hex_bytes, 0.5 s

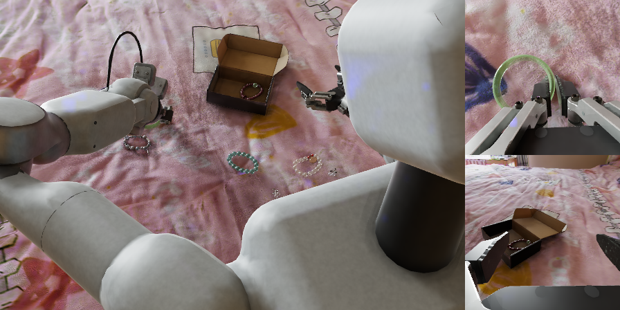R 178 865 769, -47 28 84, 87 0 49, 100. L -182 1018 766, 5 86 50, 98 6 -19, 8. Camera 1021, -1 84 54, 100 1 0

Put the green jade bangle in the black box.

80080080080080080000094182861D803802809FFF
